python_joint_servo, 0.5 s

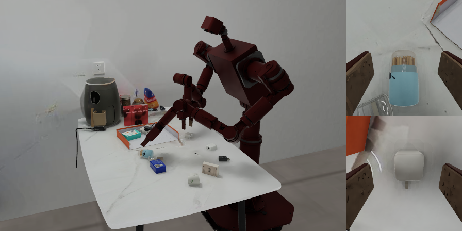R joints 154 -110 -115 -95 -1 134 92, 256 -92 76, 0 -1 -100, -88 -48 0, 58. L joints 14 97 -38 -73 -20 70 -21, 563 77 91, 53 -36 -77, -56 -83 0, 58. Camera 986 1678 841, -32 -88 -34, -94 34 0
right.servo_j([2.681, -1.913, -2.001, -1.651, -0.026, 2.340, 1.600])
right.gripper.move(0.058)
left.servo_j([0.244, 1.693, -0.666, -1.278, -0.341, 1.226, -0.370])
left.gripper.move(0.058)

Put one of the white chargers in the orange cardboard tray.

right.servo_j([2.666, -1.912, -2.014, -1.654, -0.023, 2.328, 1.624])
right.gripper.move(0.057)
